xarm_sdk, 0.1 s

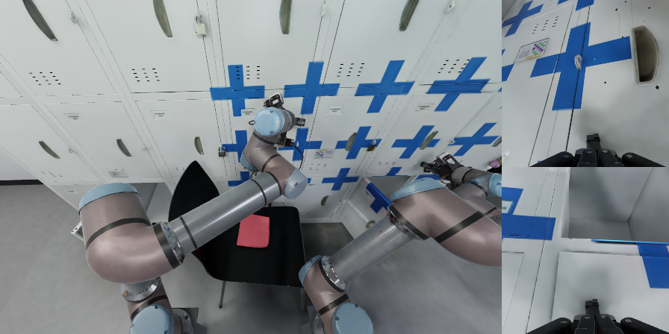R 633 -871 235, 85 6 -52, -7 100 -1, 0. L 634 -177 516, 77 -40 -50, 40 91 -10, 0. Camera -51 -15 982, 68 1 -73, -1 -100 -2
right.set_servo_cartesian([633.0, -871.3, 235.2, -179.4, 58.5, -175.2])
right.set_gripper_position(0)
left.set_servo_cartesian([634.3, -176.7, 515.6, -169.0, 59.2, 165.5])
left.set_gripper_position(0)

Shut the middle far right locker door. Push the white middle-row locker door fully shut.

right.set_servo_cartesian([635.1, -869.7, 234.1, -179.6, 58.6, -175.1])
right.set_gripper_position(3)
left.set_servo_cartesian([626.0, -174.7, 515.4, -169.3, 59.2, 165.5])
